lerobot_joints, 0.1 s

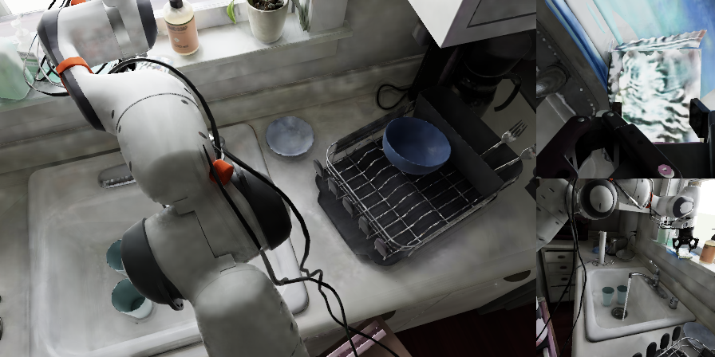R joints -2 39 -10 -59 6 112 129, 799 -110 275, 23 -4 -97, 64 -74 18, 60. Camera 53 27 993, 41 -27 -87, -55 -83 0
{"j1.pos": -1.5, "j2.pos": 39.4, "j3.pos": -10.2, "j4.pos": -58.7, "j5.pos": 6.0, "j6.pos": 111.9, "j7.pos": 129.2, "grip.pos": 68}

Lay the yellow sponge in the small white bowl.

{"j1.pos": -0.8, "j2.pos": 37.4, "j3.pos": -10.8, "j4.pos": -60.3, "j5.pos": 5.5, "j6.pos": 110.9, "j7.pos": 129.9, "grip.pos": 22}
